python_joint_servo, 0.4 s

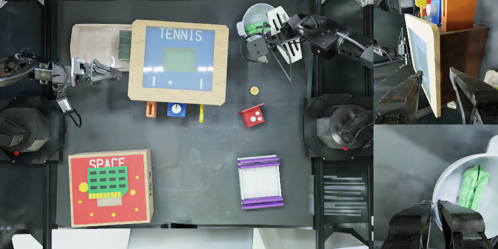R joints -52 2 39 -3 39 -74, 263 -270 47, 15 7 -99, 89 42 16, 3. L joints 60 -11 65 81 -59 52, 140 179 155, -7 -94 -34, 3 34 -94, 36. Camera -10 6 886, 3 -2 -100, -1 -100 2
right.servo_j([-0.908, 0.033, 0.682, -0.047, 0.684, -1.288])
right.gripper.move(0.003)
left.servo_j([1.055, -0.196, 1.142, 1.420, -1.032, 0.910])
left.gripper.move(0.036)

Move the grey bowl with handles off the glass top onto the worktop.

right.servo_j([-0.906, 0.048, 0.685, -0.053, 0.664, -1.280])
right.gripper.move(0.000)
left.gripper.move(0.035)
